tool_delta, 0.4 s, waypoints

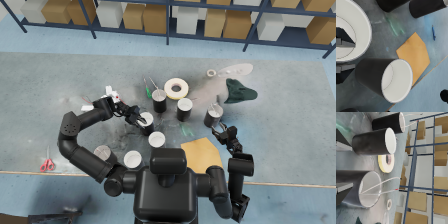R 302 1084 502, -36 34 87, 92 -2 39, 52. L -160 1119 529, 66 71 -26, -38 0 -93, 28. Camera 1281, 0 87 49, 100 0 0

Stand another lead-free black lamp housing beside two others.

R532450576542482473480 L526502475500501500501
